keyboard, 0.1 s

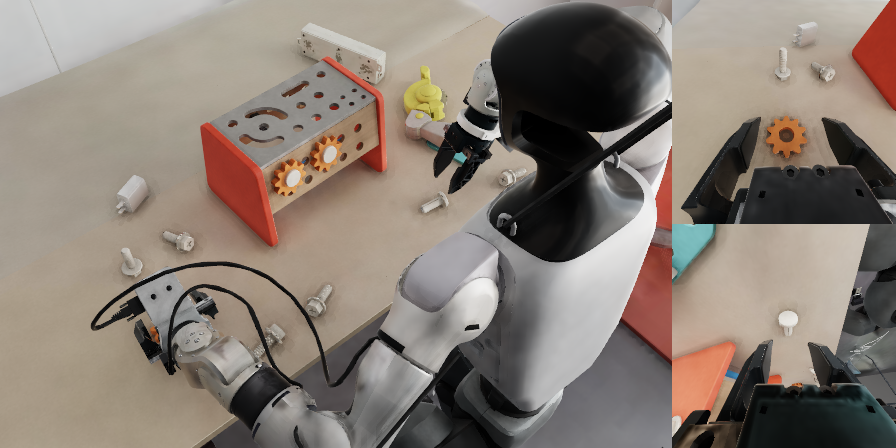R 170 721 665, -34 92 -21, 38 -7 -92, 41. L -227 739 442, -46 54 70, 83 -2 56, 71. Camera 780, 0 78 62, 100 0 0

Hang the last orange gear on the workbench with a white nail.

R> d2 f1 w1 i1 q1
